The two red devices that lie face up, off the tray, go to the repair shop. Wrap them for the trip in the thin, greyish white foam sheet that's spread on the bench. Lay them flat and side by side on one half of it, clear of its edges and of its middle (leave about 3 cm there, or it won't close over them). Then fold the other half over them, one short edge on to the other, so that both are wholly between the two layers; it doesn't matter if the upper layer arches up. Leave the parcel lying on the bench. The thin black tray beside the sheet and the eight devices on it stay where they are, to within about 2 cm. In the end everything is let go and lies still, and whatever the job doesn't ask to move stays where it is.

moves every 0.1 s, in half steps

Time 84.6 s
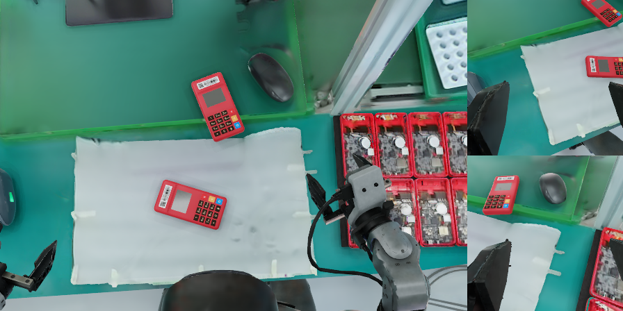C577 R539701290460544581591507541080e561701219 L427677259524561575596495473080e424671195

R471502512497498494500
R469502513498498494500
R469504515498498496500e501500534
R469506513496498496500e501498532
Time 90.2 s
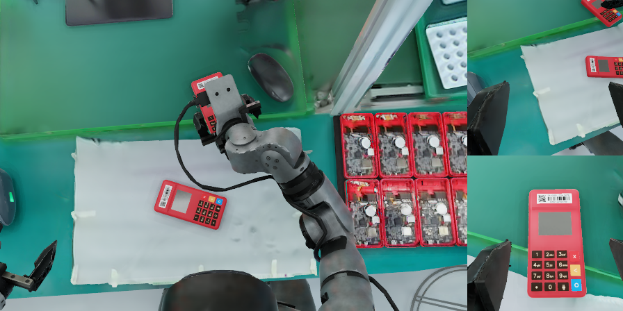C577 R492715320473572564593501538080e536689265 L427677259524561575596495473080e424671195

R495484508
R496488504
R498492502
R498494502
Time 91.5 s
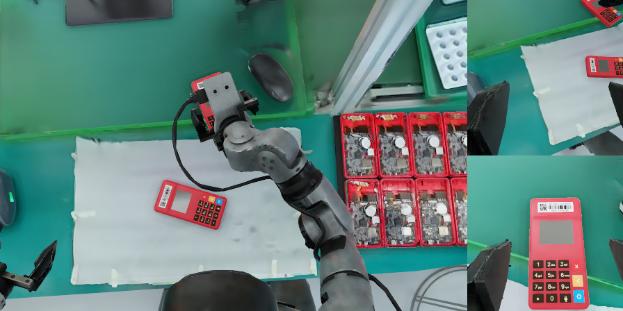C577 R491715323472569566593501538080e536689265 L427677259524561575596495473080e424671195

R497528508
R497524508
R498522506
R498522506
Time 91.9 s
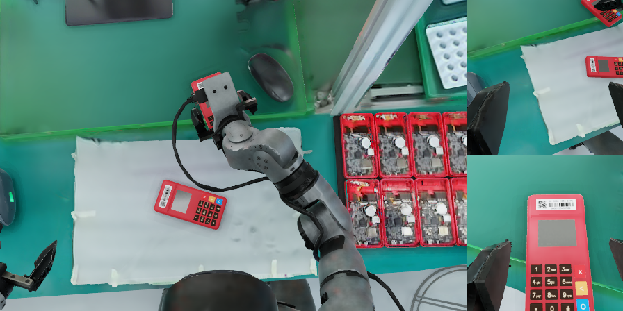C577 R491719324472570566593501537080e535689265 L427677259524561575596495473080e424671195

R498518506
R498516506
R498514506
R498510504
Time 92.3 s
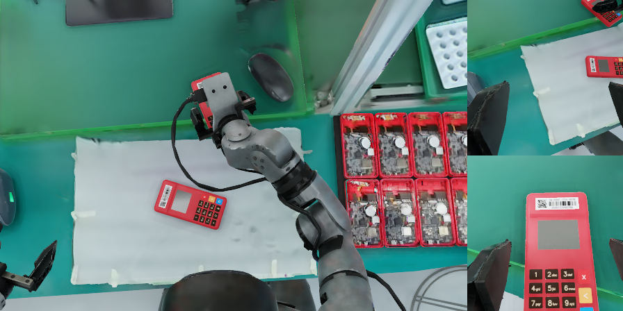C577 R491722325473570566593501537080e535689265 L427677259524561575596495473080e424671195

R500510502
R500510500
R498514500
R500516500
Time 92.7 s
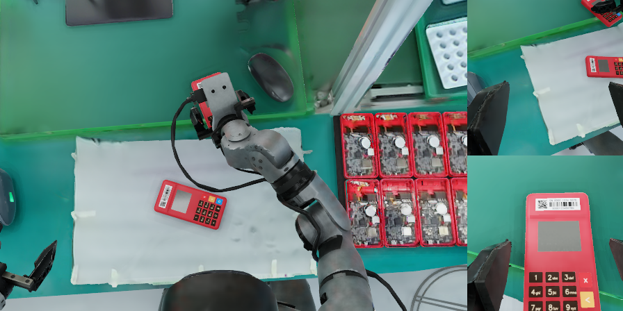C577 R490722325472569567593501538080e534689265 L427677259524561575596495473080e424671195

R500518498
R502520498
R502520498
R502520498
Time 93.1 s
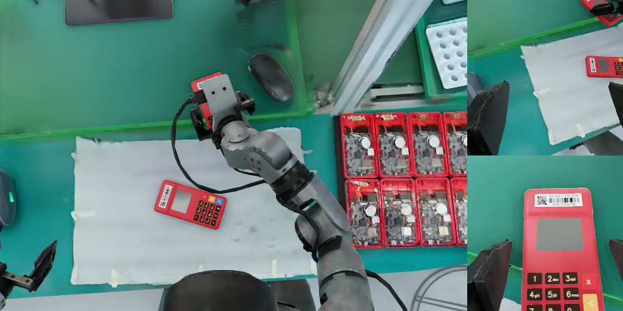C577 R490724325472569566593501537080e534690264 L427677259524561575596495473080e424671195

R500518498
R500514496
R502510496
R502508496
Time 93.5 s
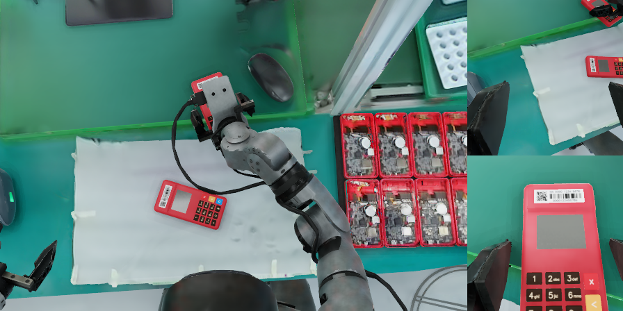C577 R490726325472570566593501537080e534690264 L427677259524561575596495473080e424671195

R500506498
R500506498
R502506498
R502504498
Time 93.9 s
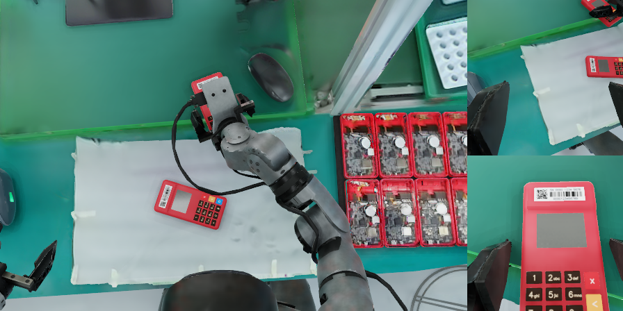C577 R490726325473570566593501537080e534690264 L427677259524561575596495473080e424671195

hold
hold
hold
R500500500498500498464
R500500500498500498464
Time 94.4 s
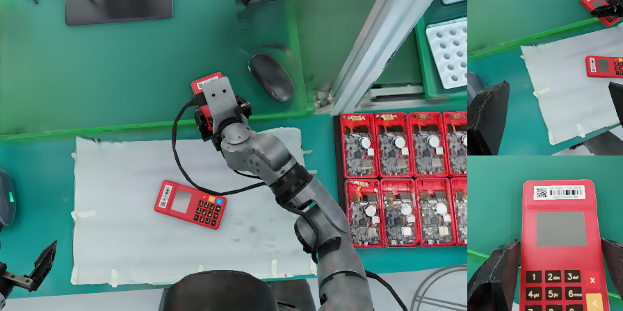C577 R490726325473570566593501537066e534690264 L427677259524561575596495473080e424671195

R500500500500500500479
R498500500500498500482
R498500500500498500482
R498500500500500500482
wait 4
R500488500
R500476500
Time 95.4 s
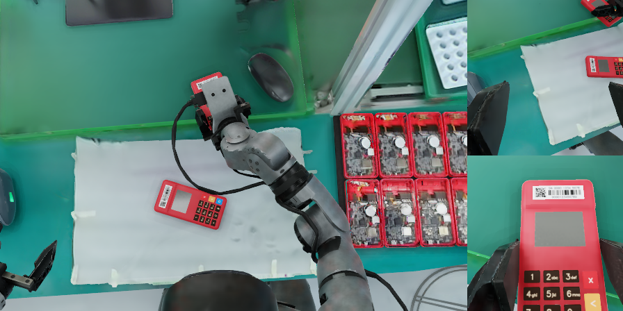C577 R490726325473571566593500538063e534690264 L427677259524561575596495473080e424671195

R500464500
R500466504
R502464504
R504464504
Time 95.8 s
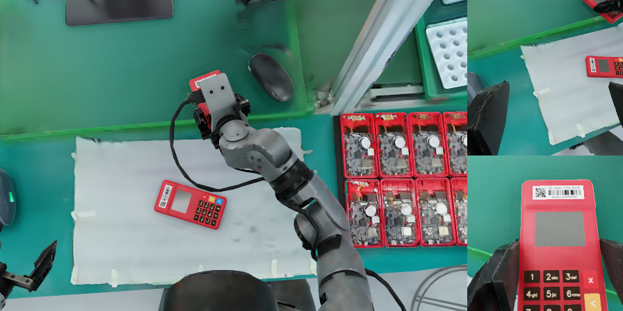C577 R490722324473571565592500538063e534689265 L427677259524561575596495473080e424671195

R502458504
R502456504
R504466504
R504480504
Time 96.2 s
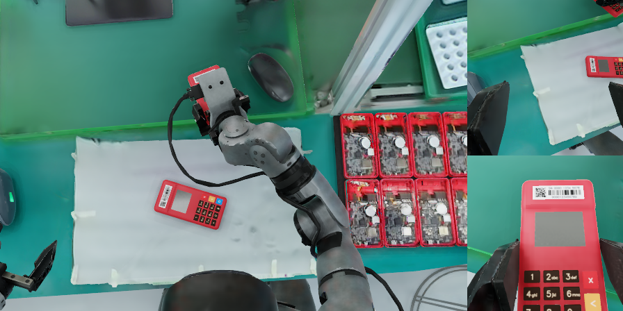C577 R490717324473571565592500538063e534687266 L427677259524561575596495473080e424671195

R504490504
R504490504
R504490504
R504490504
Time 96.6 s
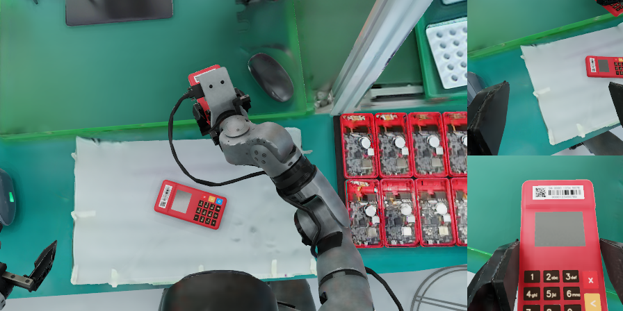C577 R490716325473571565593500538063e534687266 L427677259524561575596495473080e424671195

R502494504
R500494502
hold
hold
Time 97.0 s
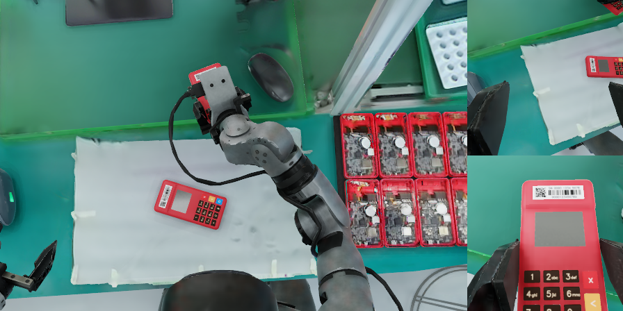C577 R490715325473570566593500538063e534687266 L427677259524561575596495473080e424671195

hold
hold
R490500497500494500490e500498500
R459498483504480500490e496498502
R419498457508458501490e490500499
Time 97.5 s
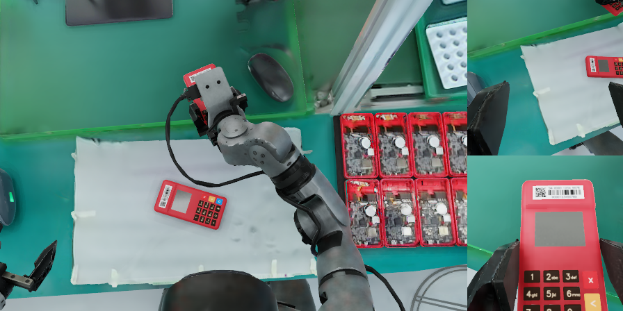C577 R486715323468569565590500544063e533686267 L427677259524561575596495473080e424671195

R382500424512438503490e484502499
R357502390512422503490e480500498
R350512353508408501490e476500498
R362526320504400498490e474500498
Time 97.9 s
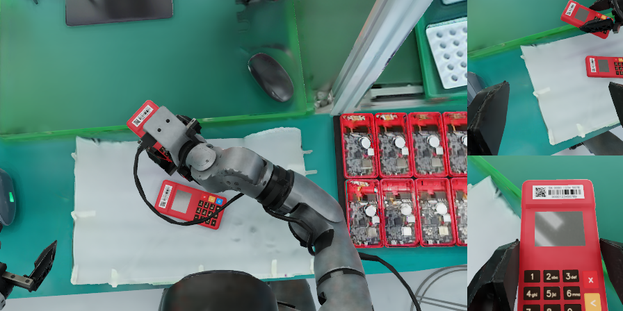C577 R463715303440566546559498581064e531686267 L427677259524561575596495473080e424671195

R394538301500400496490e478502496
R426544297497406494490e480502494
R455546312493416491490e480502494
R481538346493434491490e484502495
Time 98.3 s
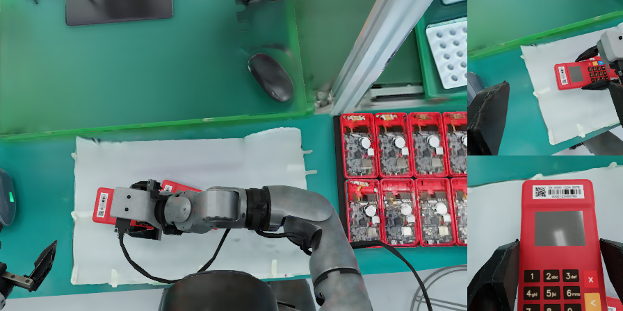C577 R451722273428569510512498599063e527686266 L427677259524561575596495473080e424671195

R494526399492458495490e490502495
R498512450494480498490e496504498
R496504480498492502490
R495500494
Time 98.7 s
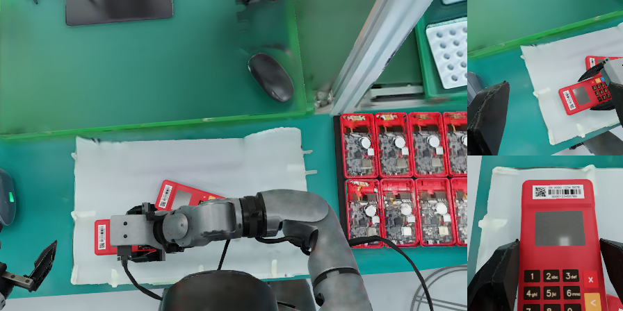C577 R451725261430571495493500600063e526686266 L427677259524561575596495473080e424671195

R496500496
R496498498
R496498498
hold
R496498500
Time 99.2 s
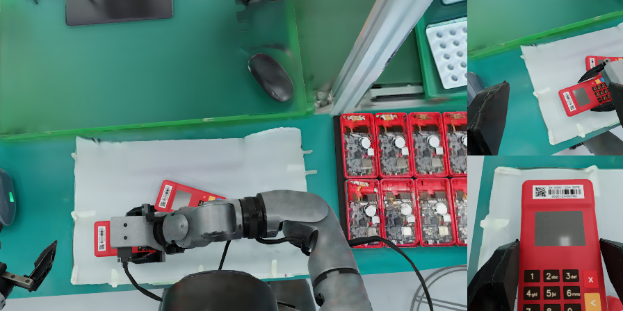C577 R451725261429571495493500600063e526686266 L427677259524561575596495473080e424671195

hold
hold
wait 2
R500508500
R500512500
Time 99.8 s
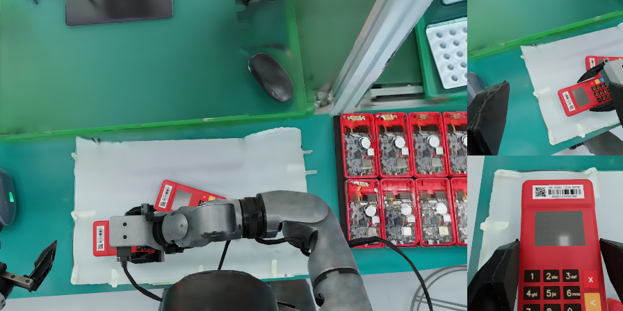C577 R450725261429570495494501600063e526687266 L427677259524561575596495473080e424671195

R500516500
R502516498
R502516498
R502514498
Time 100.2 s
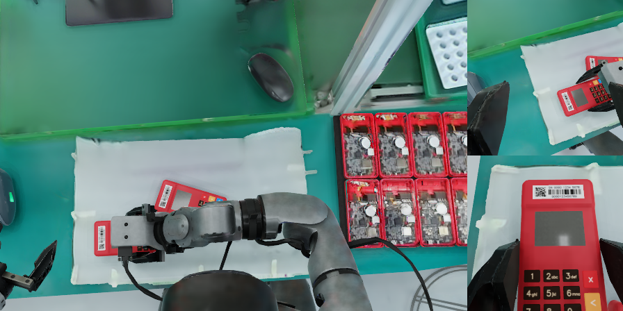C577 R450727261429570495494501600063e527687265 L427677259524561575596495473080e424671195

R502514498
R500514498
R500514498
R500512498
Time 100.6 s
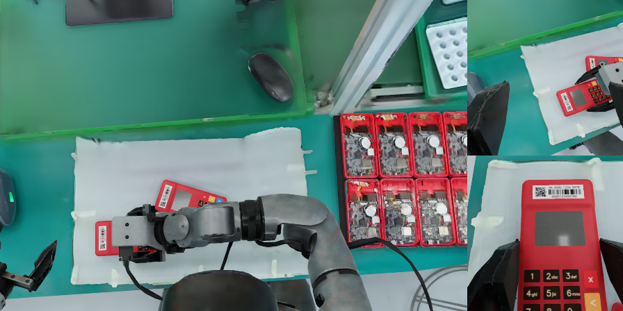C577 R450729261429570495494501600063e527688264 L427677259524561575596495473080e424671195

R502512498
R502514496
R502514496
R502514498
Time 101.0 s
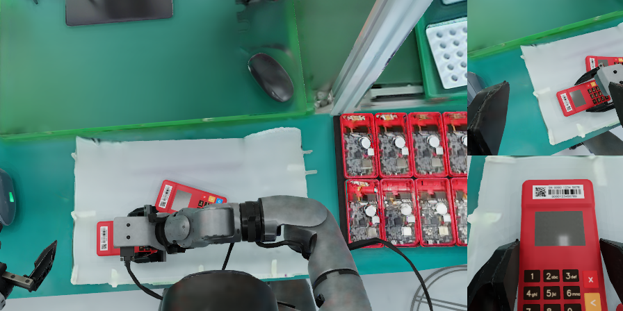C577 R450731261429570495494501600063e527689264 L427677259524561575596495473080e424671195

R500512498
R500508496
R500506496
R502504496500500498518
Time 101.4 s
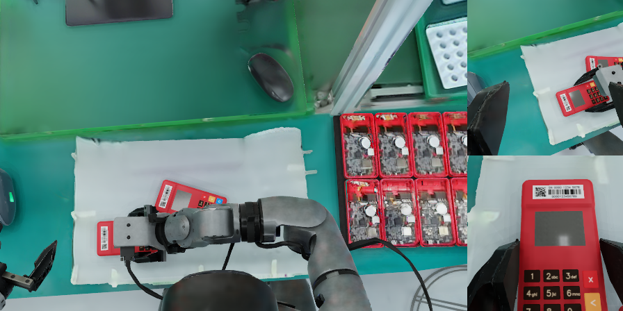C577 R450732261429570495494501600065e527689264 L427677259524561575596495473080e424671195

R502504496500500498518
R502504496500500498513
R502504496
R502502496
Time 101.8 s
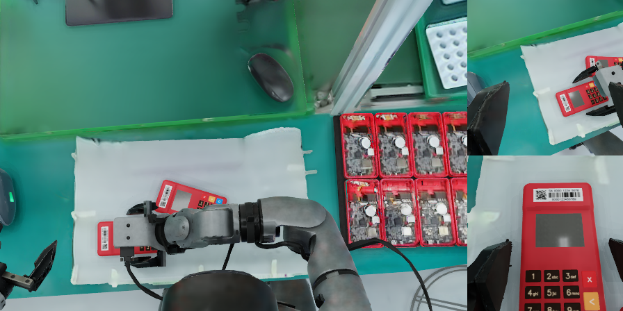C577 R450732261429570495494500600079e526689264 L427677259524561575596495473080e424671195

R502502496
hold
hold
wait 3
R500488500
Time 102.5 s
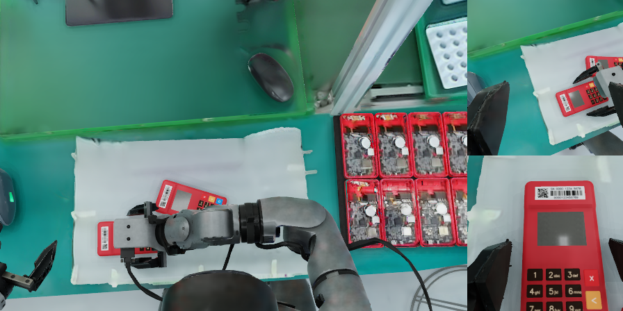C577 R450732260429571495494500600079e526689264 L427677259524561575596495473080e424671195

R500476500
R500466502
R500466506
R501468508
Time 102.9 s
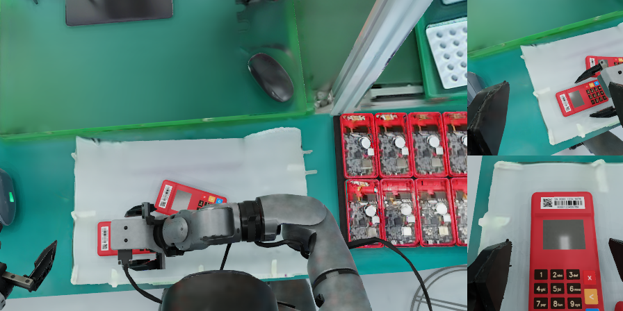C577 R450727260429571495493501600079e526688265 L427677259524561575596495473080e424671195

R501466508
R499464508
R500462506
R500462506
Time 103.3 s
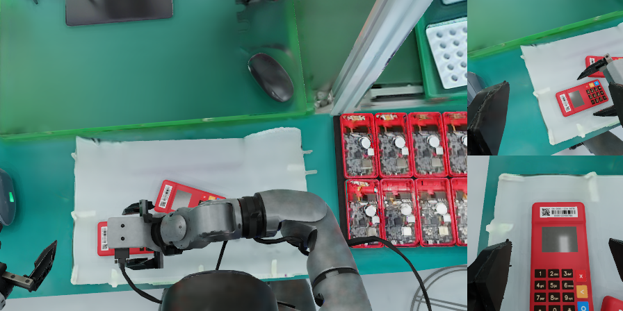C577 R450722260429571495493500600079e526685266 L427677259524561575596495473080e424671195

R500462504
R500474506
R500486506
R500492506
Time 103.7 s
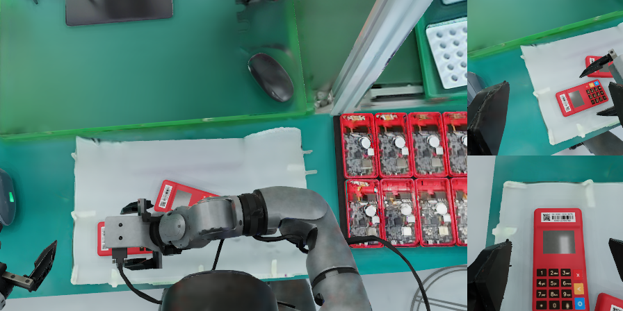C577 R450718260430571495493501600079e525684267 L427677259524561575596495473080e424671195

R500494506
R500494506
R499496508
R500496506
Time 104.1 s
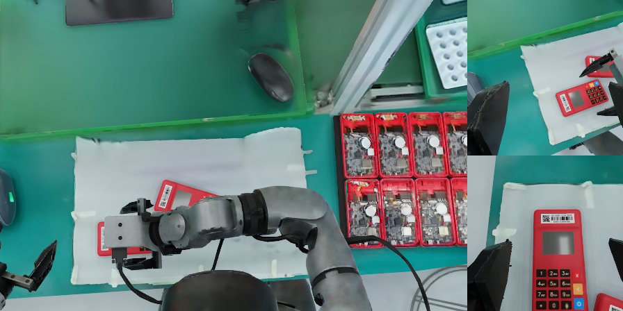C577 R450718260429570495493501600079e525684267 L427677259524561575596495473080e424671195

R500498506
R500500504
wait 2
R500498504498500502500e502500500
R500494506494502503500e506504498
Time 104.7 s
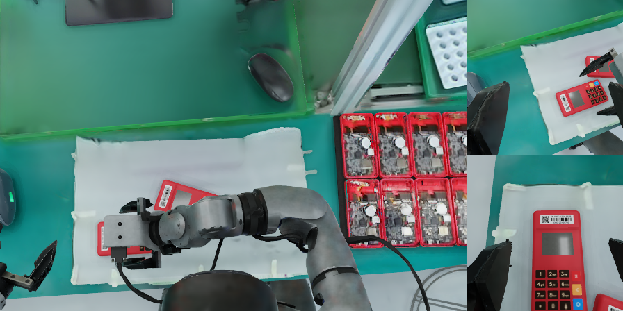C577 R450718260429570495493501600079e525684267 L427677259524561575596495473080e424671195

R499486510489506509500e512510497
R502480520485512515500e521518492
R506472529480516520500e529524490
R509462537478518524500e533528485
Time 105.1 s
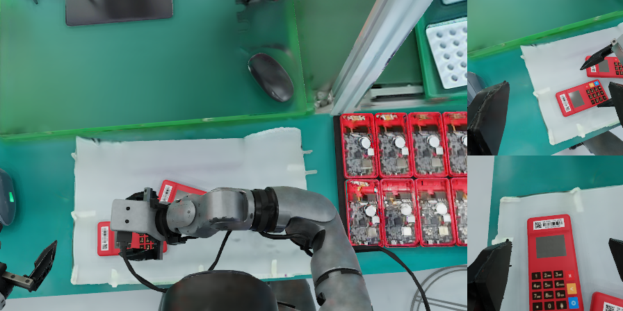C577 R451714264423563493501512599079e530687265 L427677259524561575596495473080e424671195

R518458548478520528500e538532481
R533460561477524530500e544534476
R548464572477530530500e549536470
R564466581481534531500e551534464
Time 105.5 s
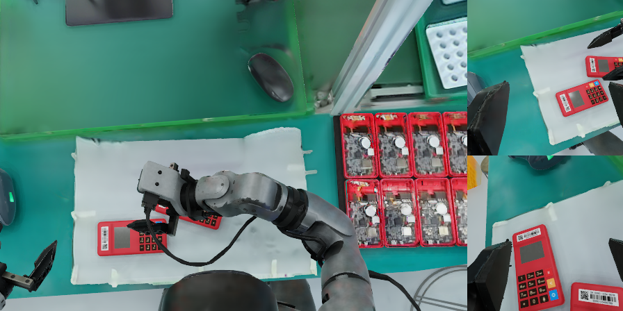C577 R456710274414550498513527596079e537693262 L427677259524561575596495473080e424671195

R583472587483536531500e556534458
R607482587488538527500e558530451
R627488585492542523500e559528445
R644496574497544518500e559522439
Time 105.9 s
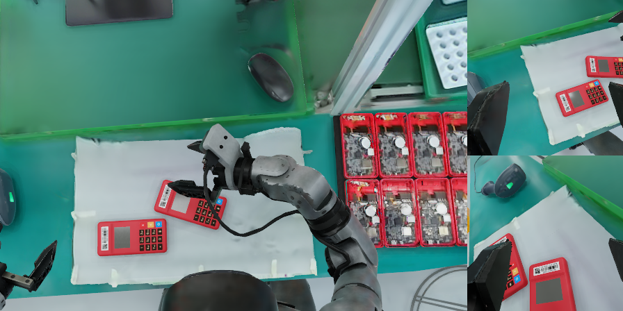C577 R475708290409537517532540586079e547699253 L427677259525561575596495473080e424671195

R661502561499544510500e558516433
R675506545504542504500e558508429
R682506527504542496500e556502426
R686508507505538488500e552494424
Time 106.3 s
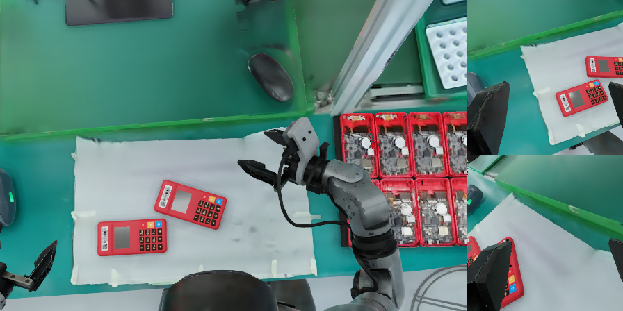C577 R507711300416535542554543572079e558701239 L427677259525561575596495473080e424671195

R684500489507536483500e548486424
R679498471506532476500e546480424
R666488458506528472500e542472427
R653478450505524468500e538468433
